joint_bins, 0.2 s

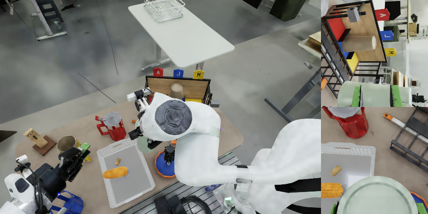R joints 36 -27 17 -122 -16 115 54, 342 -49 364, 50 3 -87, 6 -100 0, 69. L joints -21 -64 -9 -163 -82 152 -3, 349 164 379, 60 -75 -29, 10 -29 95, 30. Camera 21 49 943, 53 -27 -80, -45 -89 0

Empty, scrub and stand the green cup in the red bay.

126 115 131 120 128 117 144 89 128 128 128 128 128 128 128 92
